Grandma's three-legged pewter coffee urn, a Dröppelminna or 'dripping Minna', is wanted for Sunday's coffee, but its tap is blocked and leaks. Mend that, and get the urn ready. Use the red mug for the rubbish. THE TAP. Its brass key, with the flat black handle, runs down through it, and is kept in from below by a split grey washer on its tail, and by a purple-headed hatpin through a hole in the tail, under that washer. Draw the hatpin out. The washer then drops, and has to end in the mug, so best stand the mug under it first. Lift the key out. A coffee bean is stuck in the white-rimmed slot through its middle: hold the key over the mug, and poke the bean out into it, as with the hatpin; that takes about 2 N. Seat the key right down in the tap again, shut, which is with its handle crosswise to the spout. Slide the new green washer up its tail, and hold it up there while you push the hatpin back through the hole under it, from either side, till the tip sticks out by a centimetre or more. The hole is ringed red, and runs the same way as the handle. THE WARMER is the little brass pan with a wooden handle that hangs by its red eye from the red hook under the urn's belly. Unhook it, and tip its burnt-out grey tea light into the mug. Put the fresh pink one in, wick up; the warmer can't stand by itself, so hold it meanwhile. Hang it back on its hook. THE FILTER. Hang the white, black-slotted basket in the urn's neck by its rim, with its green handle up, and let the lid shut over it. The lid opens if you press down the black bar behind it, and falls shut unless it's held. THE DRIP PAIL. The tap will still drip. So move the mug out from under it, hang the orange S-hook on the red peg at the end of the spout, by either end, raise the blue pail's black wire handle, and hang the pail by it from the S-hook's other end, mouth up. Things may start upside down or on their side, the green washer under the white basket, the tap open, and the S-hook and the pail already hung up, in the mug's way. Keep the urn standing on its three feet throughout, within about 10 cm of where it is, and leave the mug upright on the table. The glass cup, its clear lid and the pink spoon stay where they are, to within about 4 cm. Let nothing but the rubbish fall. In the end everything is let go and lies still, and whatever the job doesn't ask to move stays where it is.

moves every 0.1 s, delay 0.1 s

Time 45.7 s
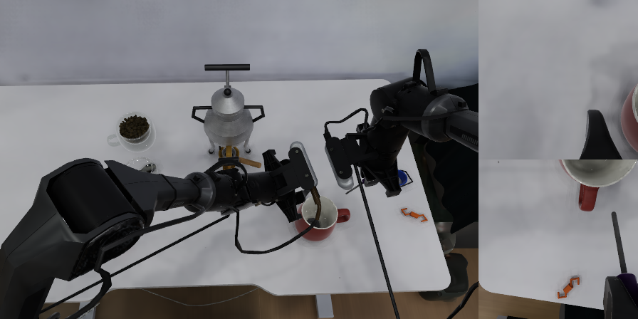C561 R563660329511599496482506598011 L534672336564565540534522408035

L462479523499494515500
L471484519499496511500
L471482521498498509500
L469480523496499508500
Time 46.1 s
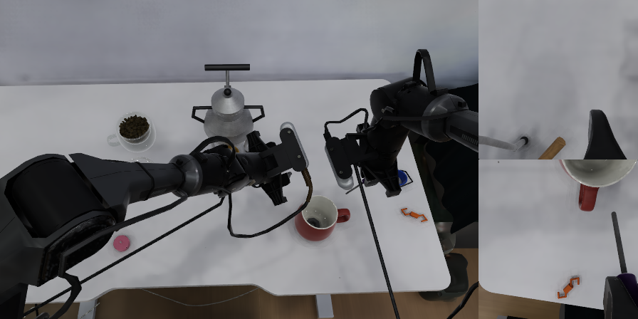C561 R563660329511599496482506598011 L524666342551574543535528410033

L466478524495500509500
L473481519496500506500
L471481514495502507494
L467479510492504507494
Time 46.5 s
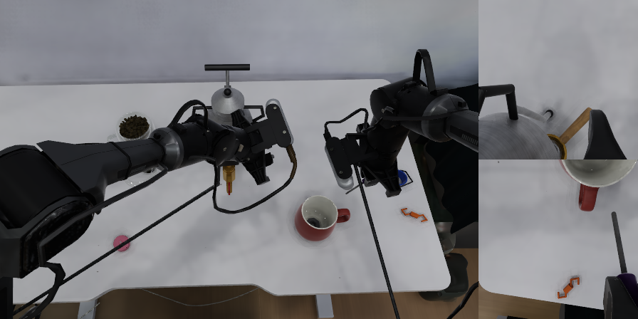C561 R563660329511599496482506598011 L514661349545580539533526409031

L462476509490505508500
L472481507493503505500
L473484495491505505500
L475487484489506506500
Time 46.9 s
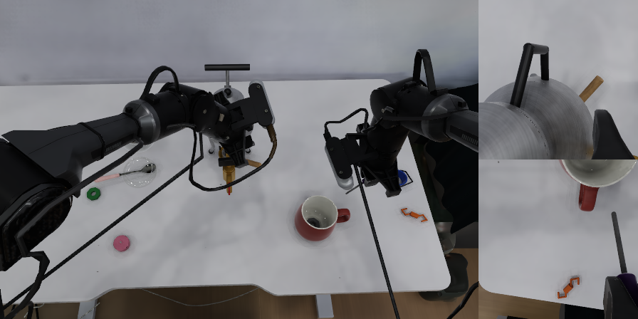C561 R563660329511599496482506598011 L505656351541586530527520406027

L475487479487508507500
L482489486491505504500
L486496489493504503500
L488502491494503503500
